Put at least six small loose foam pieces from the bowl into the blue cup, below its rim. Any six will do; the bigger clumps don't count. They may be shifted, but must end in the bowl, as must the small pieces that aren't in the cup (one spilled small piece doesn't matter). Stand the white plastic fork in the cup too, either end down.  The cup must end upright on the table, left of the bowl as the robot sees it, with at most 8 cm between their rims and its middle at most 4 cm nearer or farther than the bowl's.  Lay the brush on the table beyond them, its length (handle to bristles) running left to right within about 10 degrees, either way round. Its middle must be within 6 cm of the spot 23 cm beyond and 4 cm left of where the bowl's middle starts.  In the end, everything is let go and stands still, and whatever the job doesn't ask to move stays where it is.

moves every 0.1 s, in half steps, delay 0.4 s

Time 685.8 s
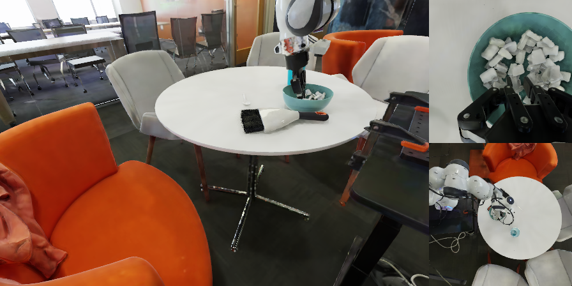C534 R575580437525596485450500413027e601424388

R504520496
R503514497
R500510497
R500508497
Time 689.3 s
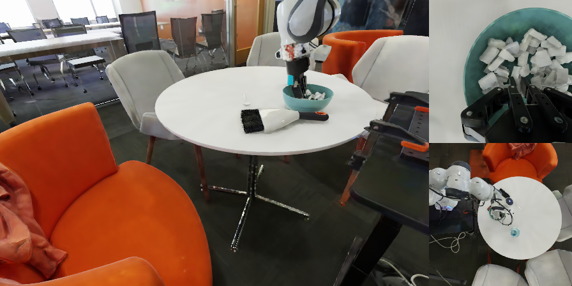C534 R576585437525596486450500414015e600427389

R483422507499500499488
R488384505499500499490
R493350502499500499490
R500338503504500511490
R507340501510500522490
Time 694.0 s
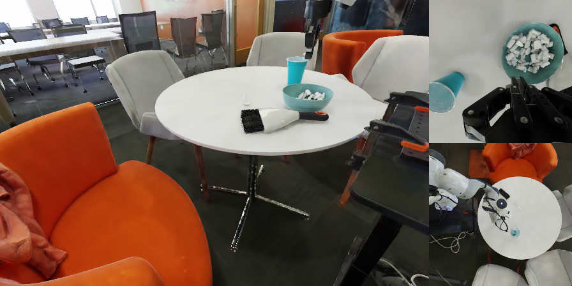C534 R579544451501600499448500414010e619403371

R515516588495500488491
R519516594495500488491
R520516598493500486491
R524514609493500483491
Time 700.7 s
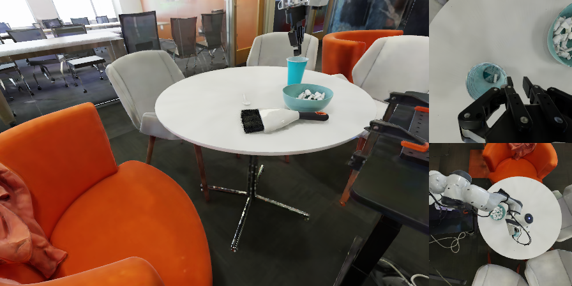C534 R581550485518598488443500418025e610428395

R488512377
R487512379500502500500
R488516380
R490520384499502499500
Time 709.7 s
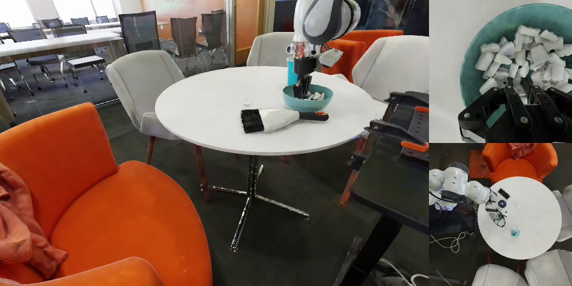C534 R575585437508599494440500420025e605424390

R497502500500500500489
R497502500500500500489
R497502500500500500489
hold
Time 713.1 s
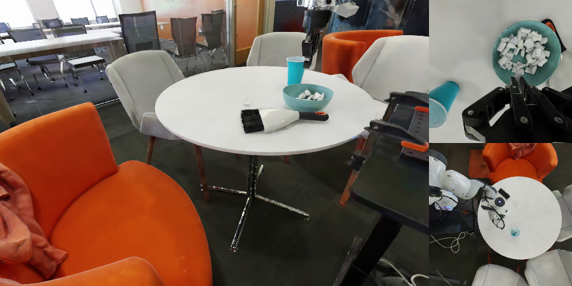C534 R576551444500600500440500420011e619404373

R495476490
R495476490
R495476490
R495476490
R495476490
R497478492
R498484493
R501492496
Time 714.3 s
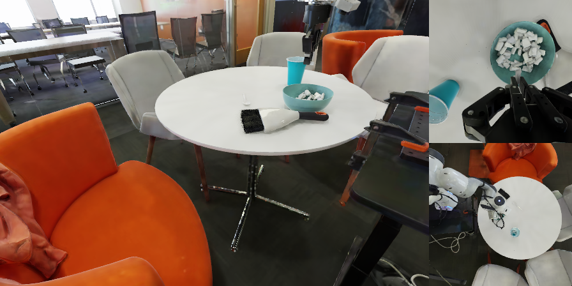C534 R576548443500600500439500420011e619402370

R497506503
R497506503
R497506503
R497506503
R497506503
R503504530500490497490
R508502558500480494490
R515498585498472493490
R522498608498468490490
R529500619498466487490
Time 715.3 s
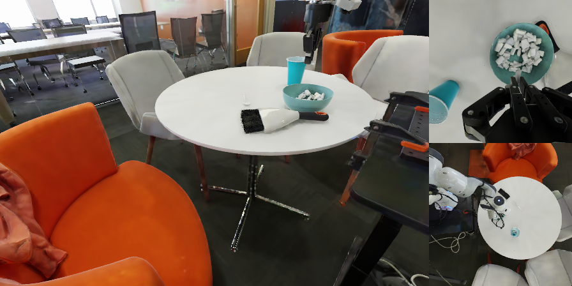C534 R576547442500600500440500420011e620402369

R523504595499474489490
R521506594499474489490
R522506596499472489490
R525502608499468486490
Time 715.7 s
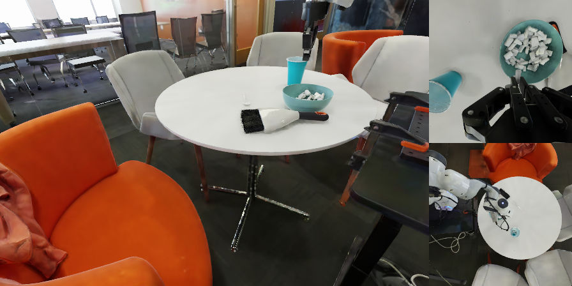C534 R576546449501600499449499414011e619404372

R523502589499474489490
R524502593499474489490
R525502599499470489490
R528500610501468487490
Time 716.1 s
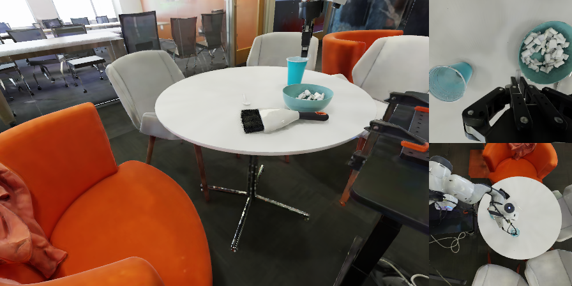C534 R579546462505600498463500407011e619409379

R523502592502476489490
R523506595501474487490
R525508599501470487490
R527506609499466486490
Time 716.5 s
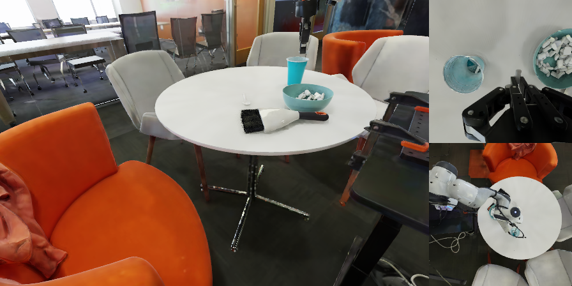C534 R581545473508600497476499403011e618413385

R526526606501472487490
R524546596502476489490
R520546571502484491490
R516556551502492491490
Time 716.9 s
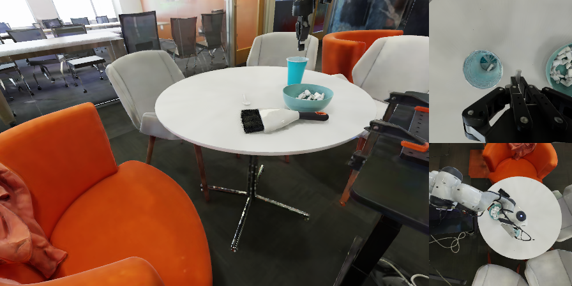C534 R583544485512599498490499401011e618419391

R514554539502496491490
R512550532504496493490
R512542529504498493490
R512536529505498494490
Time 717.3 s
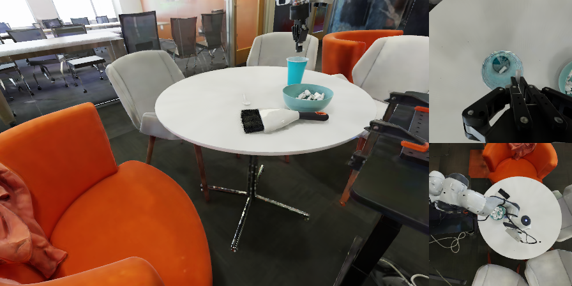C534 R585549494514599499501499400011e617428397

R512530529505498494490
R512526529507498495490
R512524529507498495490
R512524529508498494490
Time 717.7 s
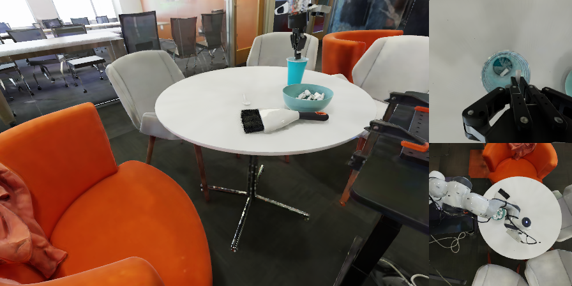C534 R586556495515599497501497400011e616433400

R512524529508498494490
R510524528508498494490
R510518528510498495490
R510512528510498495490
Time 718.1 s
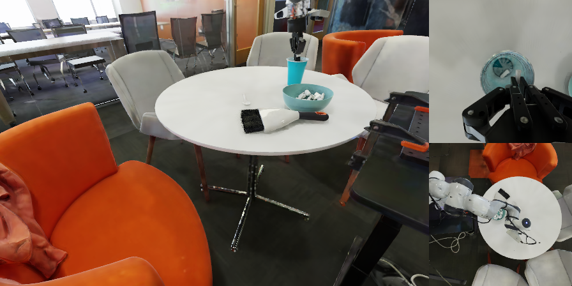C534 R586560496515599496501496400011e616435402

R510506528508498494517
R510504525507498495517
R510502525507498495517
R510504522507498495509
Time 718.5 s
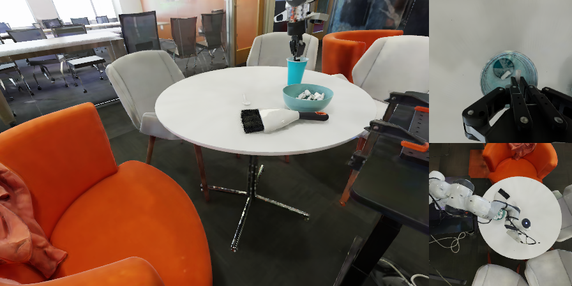C534 R586562496515599497501496400011e616437402

R510504522507498495500
R510504522507498495500
R510504522507498495500
R510504522507498495500
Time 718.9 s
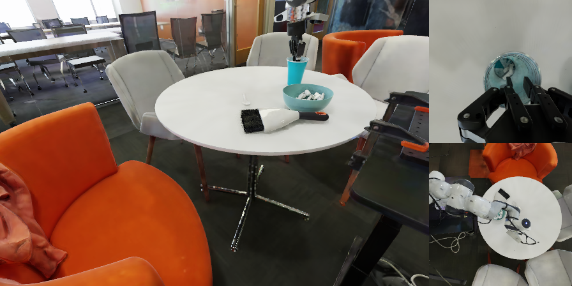C534 R586562497515599497501497400027e616437403

R510506519507498495500
R507506514
R502504507
R499502504
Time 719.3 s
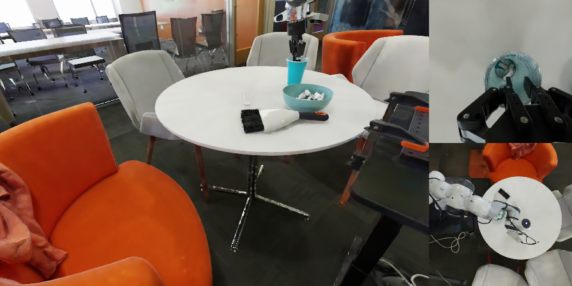C534 R586562497516599498502497400028e616438403

hold
hold
hold
hold
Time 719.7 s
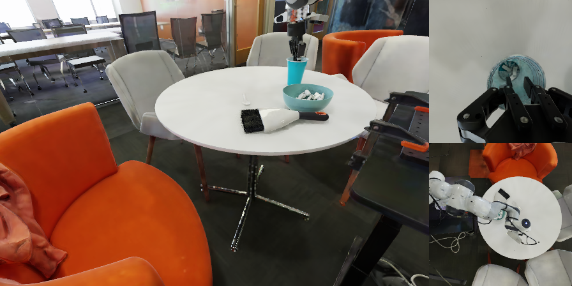C534 R587563499517599500503499400028e616438403

R499472501501500501500
R500444500503496503500
R496414486506486505500
R494388465506476508500
R488406428505464512508
R486434395505458515508
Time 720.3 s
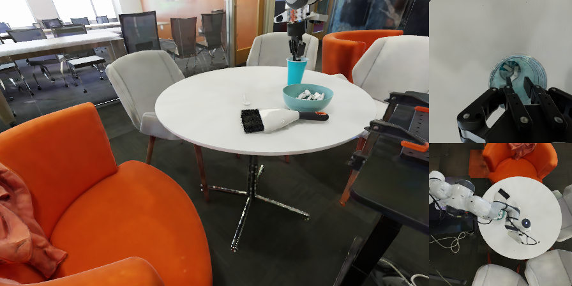C534 R587562500517599501503500400028e616438403

R493464393505464512507
R497484383505464512500
R494492377507462514500
R496492387505466512500
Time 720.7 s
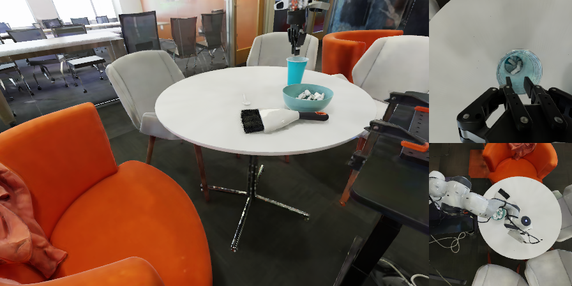C534 R584551500513599508513506401032e617430399

R496494384504470511507
R495496381503474508507
R492500379505474507507
R498496400503480505500
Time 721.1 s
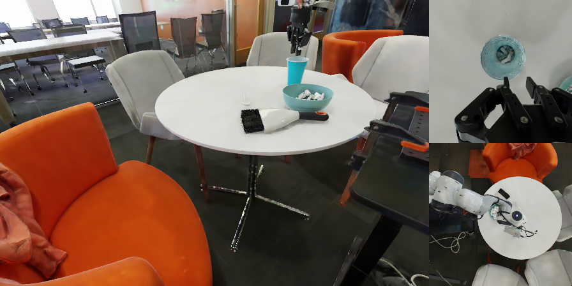C534 R580550489505599513529512405036e620420392

R498498400503480505500
R496498398503478505500
R495504391505476507500
R499500408503482505500
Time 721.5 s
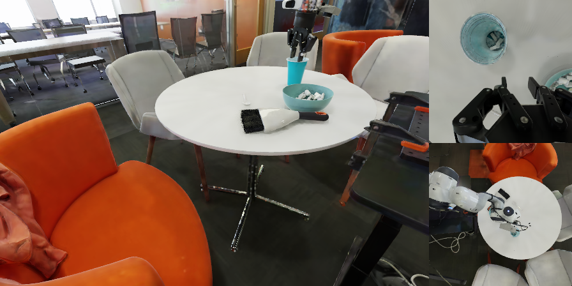C534 R577553476498599516539516409043e622415388

R499504408503482505500
R497506407506480505500
R492512397506476505500
R498506415504482504500
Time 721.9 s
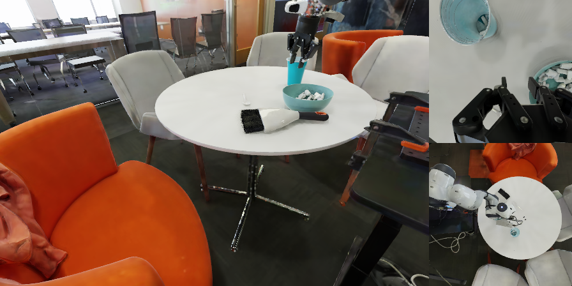C534 R574556465493598518547519414043e622412385

R503520428504486504500
R506526444506488502500
R507536450506490502500
R501540453503490503500
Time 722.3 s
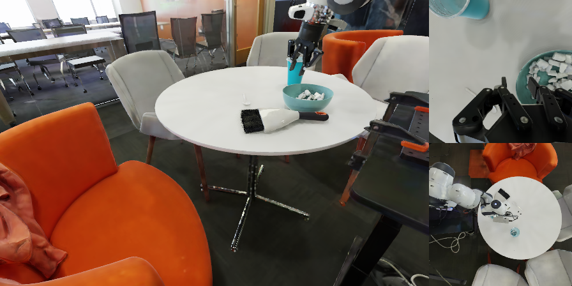C534 R571560454488597519554523419043e622412384

R499536462500492503500
R501532472
R505526483500498503500
R506522487501498501500
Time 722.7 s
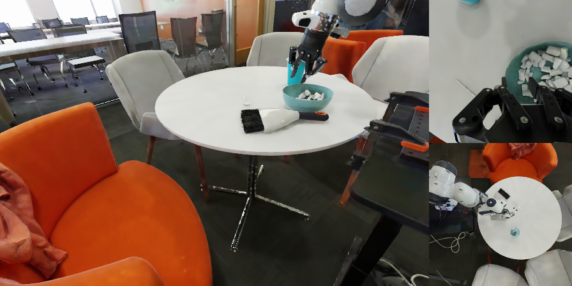C534 R570564446485597521559526424043e618412384

R505518488
R504518490501498501500
R502516491
R502516494501498501500
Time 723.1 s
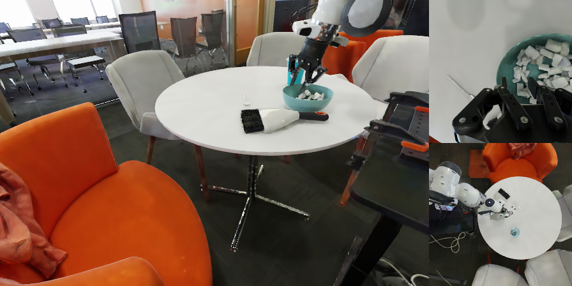C534 R570570443483596520561526426043e614416386

R504512496
R503506497
hold
hold
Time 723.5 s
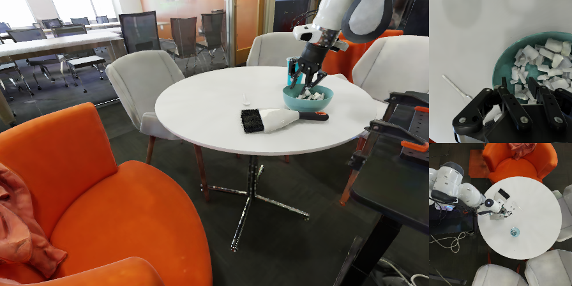C534 R570573442483596521562527427043e612418387

R503498500
hold
hold
hold
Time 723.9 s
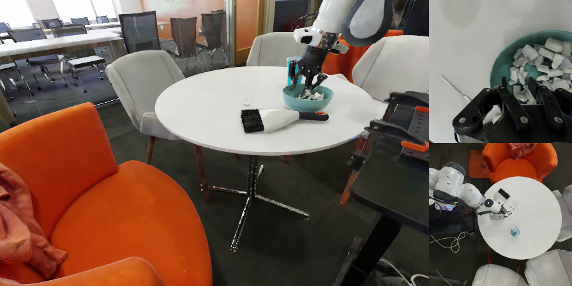C534 R570574441482596521563527427043e611419388

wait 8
R501510499
R501522501
R501534501
R500540503
R498534506
R495530512
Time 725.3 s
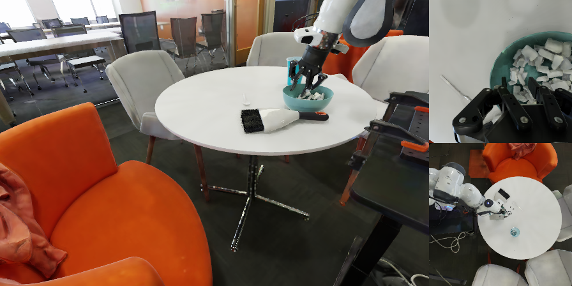C534 R570574441482596521563528427043e610419388

R492526515
R494524516
R494522516
R498522511499500499500
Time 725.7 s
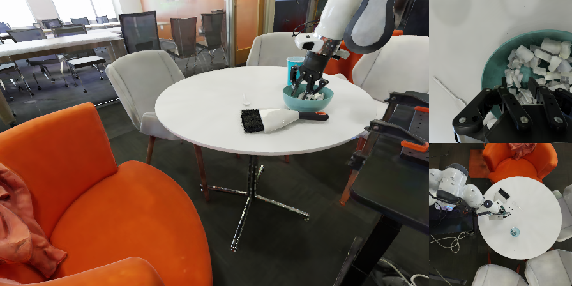C534 R571578440482596521563527427043e608422390

R502524507496502496500
R504526501493502493500
R506524500493502493500
R504522498494500495500
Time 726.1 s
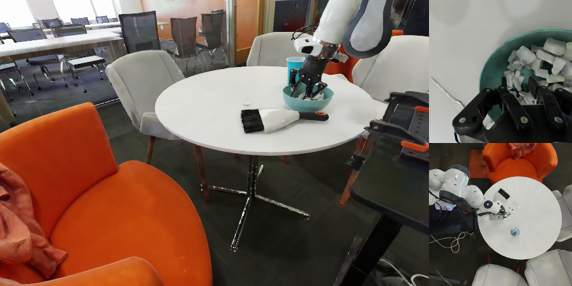C534 R571581440482596521563528427043e607425391

R504518498494500495500
R500514500
R499510504
R496506507
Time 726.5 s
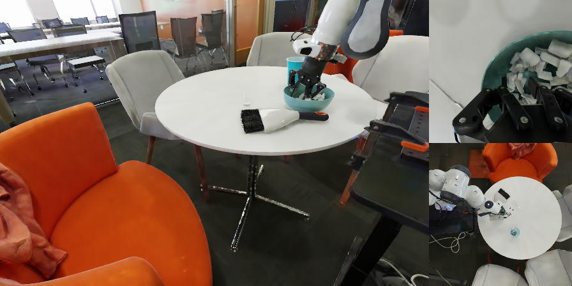C534 R571582441483596520563527427043e606425392

R496504507
R496504507
R496504507
R496504507
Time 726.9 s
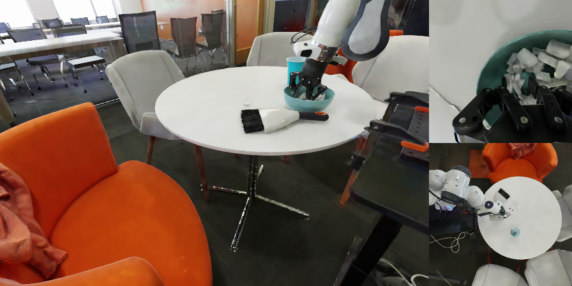C534 R572584440484597519563525427043e606426392

R496504507
R496504507
R499504504
R500502503
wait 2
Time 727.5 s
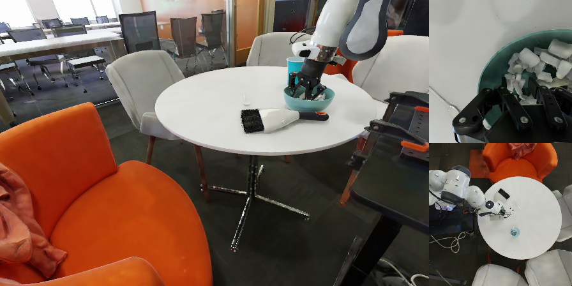C534 R571584440485597518564524427043e606426392

hold
hold
hold
hold
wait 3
